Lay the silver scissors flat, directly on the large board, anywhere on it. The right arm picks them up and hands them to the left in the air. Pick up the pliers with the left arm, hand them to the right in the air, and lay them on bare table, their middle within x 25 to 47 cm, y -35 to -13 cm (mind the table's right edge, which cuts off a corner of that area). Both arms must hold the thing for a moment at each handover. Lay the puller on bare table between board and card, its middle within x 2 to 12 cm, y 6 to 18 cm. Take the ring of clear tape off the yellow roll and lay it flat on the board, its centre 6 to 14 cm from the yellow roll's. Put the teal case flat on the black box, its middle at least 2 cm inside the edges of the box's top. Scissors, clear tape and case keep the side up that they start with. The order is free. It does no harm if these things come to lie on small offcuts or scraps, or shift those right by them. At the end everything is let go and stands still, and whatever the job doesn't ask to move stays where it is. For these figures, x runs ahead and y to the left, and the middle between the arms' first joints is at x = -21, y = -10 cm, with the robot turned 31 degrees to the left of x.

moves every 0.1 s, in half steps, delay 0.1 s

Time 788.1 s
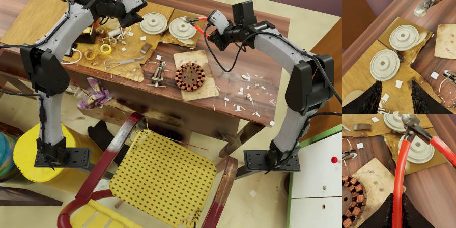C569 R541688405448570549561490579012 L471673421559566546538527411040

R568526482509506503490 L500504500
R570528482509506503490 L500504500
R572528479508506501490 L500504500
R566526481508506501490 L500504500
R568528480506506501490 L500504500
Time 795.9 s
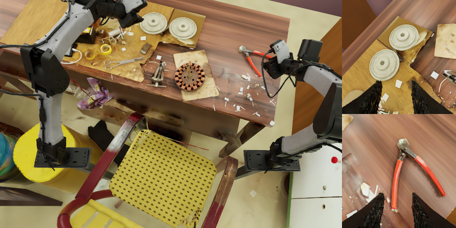C569 R600703386467570563585492553037 L471674421559566545538527411040

done
